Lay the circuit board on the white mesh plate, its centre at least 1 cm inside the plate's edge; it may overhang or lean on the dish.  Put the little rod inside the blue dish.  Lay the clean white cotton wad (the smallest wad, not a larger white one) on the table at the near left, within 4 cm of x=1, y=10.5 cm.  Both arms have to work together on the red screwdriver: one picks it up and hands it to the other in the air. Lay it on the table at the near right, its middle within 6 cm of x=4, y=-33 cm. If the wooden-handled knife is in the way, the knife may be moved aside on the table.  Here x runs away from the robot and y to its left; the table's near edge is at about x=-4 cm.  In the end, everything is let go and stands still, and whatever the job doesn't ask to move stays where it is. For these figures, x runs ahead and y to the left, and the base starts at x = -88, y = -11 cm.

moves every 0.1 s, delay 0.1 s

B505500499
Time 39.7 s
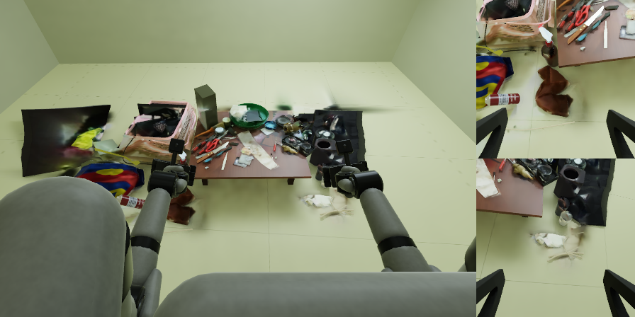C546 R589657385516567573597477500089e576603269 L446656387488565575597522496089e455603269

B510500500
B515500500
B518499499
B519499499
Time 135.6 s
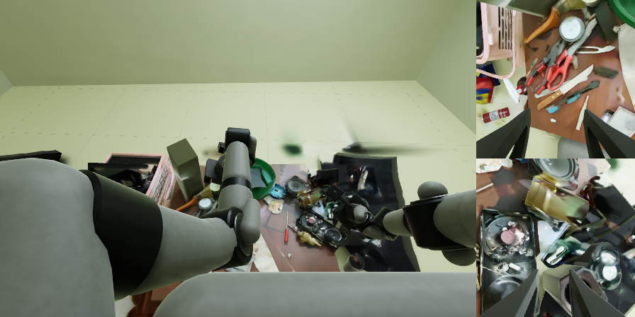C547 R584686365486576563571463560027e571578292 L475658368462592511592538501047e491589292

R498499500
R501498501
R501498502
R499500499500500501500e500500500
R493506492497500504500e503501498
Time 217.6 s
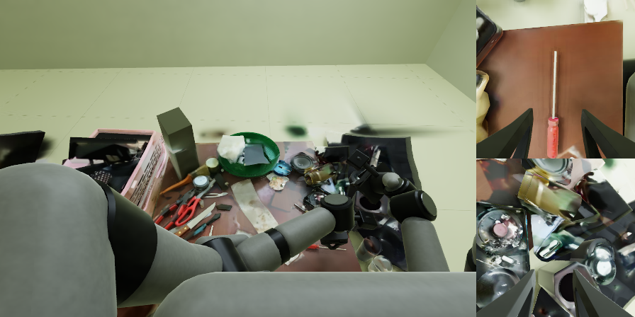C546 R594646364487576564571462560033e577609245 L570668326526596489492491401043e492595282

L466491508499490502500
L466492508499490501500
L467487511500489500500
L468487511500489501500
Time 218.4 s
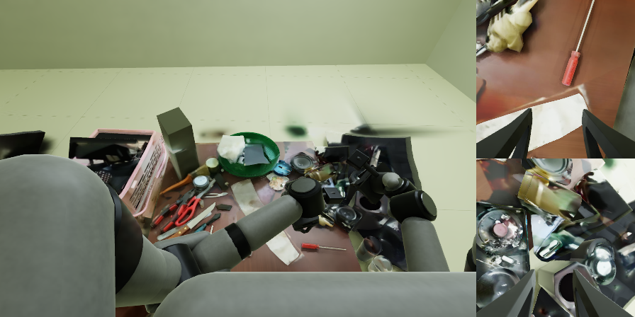C546 R594646364487576564571462560033e577609245 L548657333527596496518491402044e475598281

L487495505500496500500
L489496504500496500500
L491498502499497500500
L492498502499497500500
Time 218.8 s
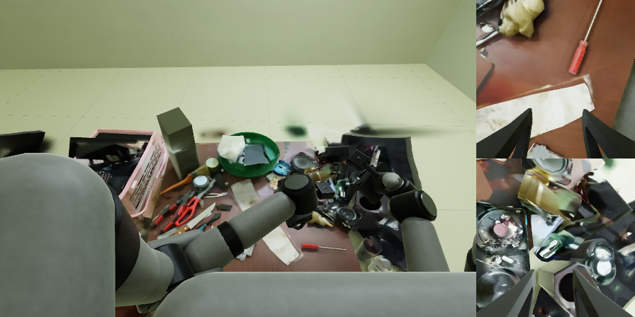C546 R594646364487576564571462560033e577609245 L544656335527596497524491403044e472598281

L492497503
L492497503500497501500
L492497503
L495498502
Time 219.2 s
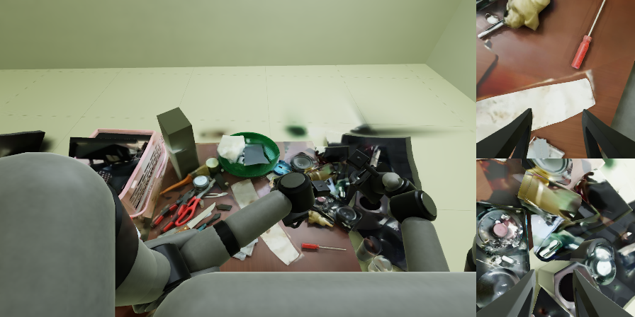C546 R594646364487576564571462560033e577609245 L541655335527596498527491404044e471597281

L497500502
L498500501
L498500501
L498500501
L498500501
L498500501
hold
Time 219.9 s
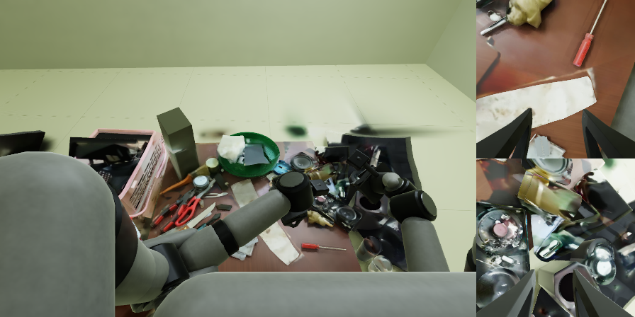C546 R594646364487576564571462560033e577609245 L540654336526596498527491404044e470597281

hold
hold
hold
hold
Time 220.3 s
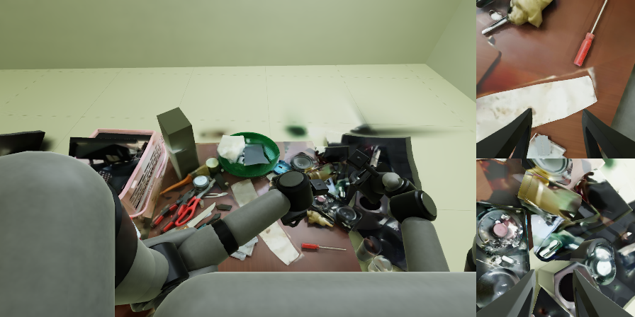C546 R594646364487576564571462560033e577609245 L540654336526596498527491404044e470597281

hold
hold
hold
hold
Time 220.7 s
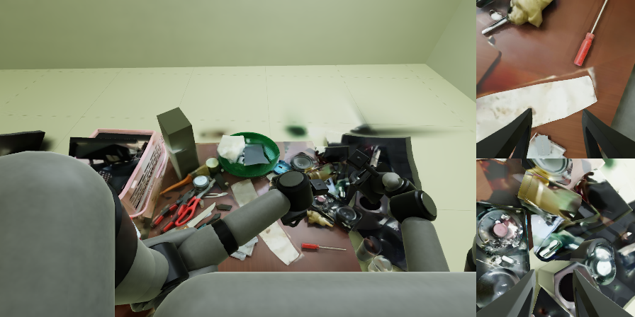C546 R594646364487576564571462560033e577609245 L540654336526596498527491404044e470597281

hold
hold
hold
hold
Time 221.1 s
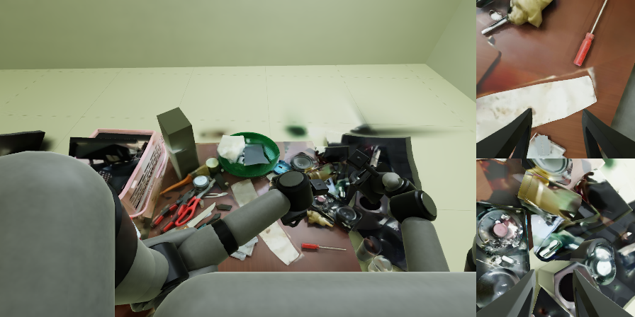C546 R594646364487576564571462560033e577609245 L540654336526596498527491404044e470597281

done
